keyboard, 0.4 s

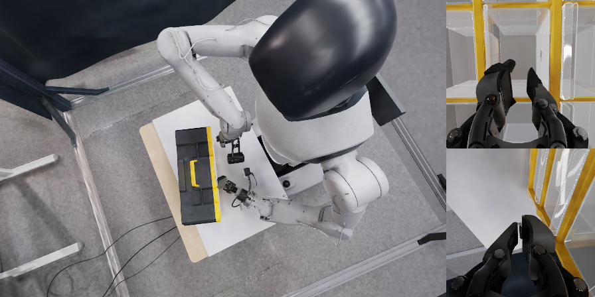R 0 1022 249, -15 99 -6, -97 -16 -17, 4. L -28 1087 77, -86 -1 51, -1 100 0, 13. Camera 1244, -1 98 21, 100 1 0

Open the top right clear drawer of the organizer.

R> a5 r54 s2 i2 e2 x4 L> d18 r20 w16 q1 j3 x1
